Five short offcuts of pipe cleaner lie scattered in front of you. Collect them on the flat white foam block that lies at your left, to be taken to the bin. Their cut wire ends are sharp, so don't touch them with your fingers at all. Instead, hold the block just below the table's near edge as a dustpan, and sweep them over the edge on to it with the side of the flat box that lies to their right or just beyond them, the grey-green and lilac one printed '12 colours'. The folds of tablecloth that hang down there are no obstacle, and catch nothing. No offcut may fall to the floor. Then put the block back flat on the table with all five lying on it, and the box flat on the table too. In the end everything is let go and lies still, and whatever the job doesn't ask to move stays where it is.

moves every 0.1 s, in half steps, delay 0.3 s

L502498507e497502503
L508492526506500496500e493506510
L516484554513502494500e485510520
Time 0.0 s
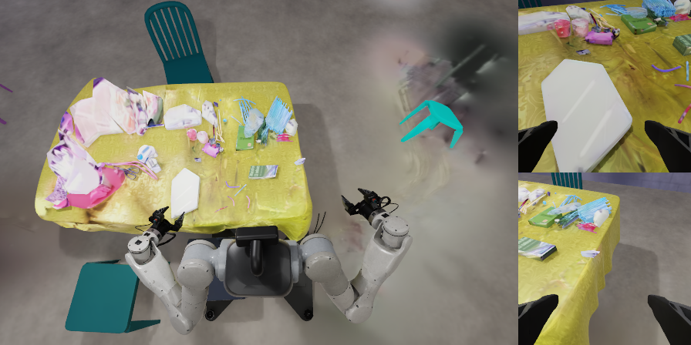C568 R598755328468558575592501539083e586757221 L395787317528559576594500466082e429763210

L526478576518504489500e475516532
L534472595519504485500e469518543
L543466608521504481500e463518551
L552460618521504480500e458518558
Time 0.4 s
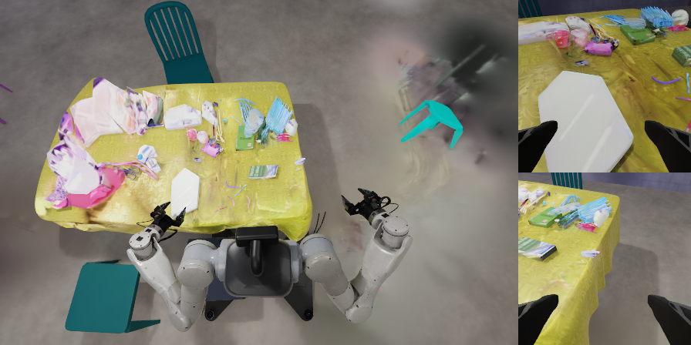C568 R598755328468558575592501539083e586757221 L398785325530553579594498465082e427765213

L559460622517504478500e455514568
L564460621514504477500e451510575
L568466616507504477500e450502578
L568476608500502481500e449496580
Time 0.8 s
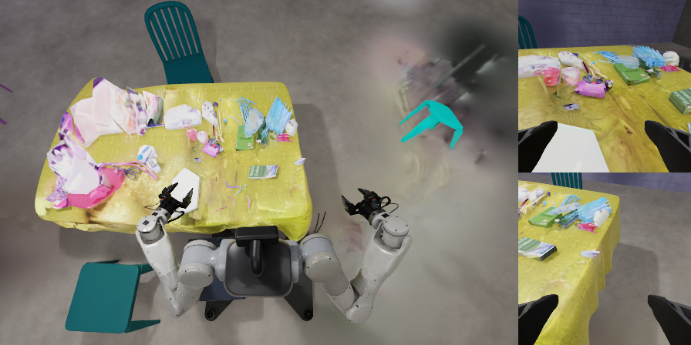C568 R598755328468558575592501539083e586757221 L407777348539535585592491462082e419768224

L564490601492500485500e446486582
L559506590487500489500e447478580
L546524578480498496500e450470578
L530540564475494500500e452462571
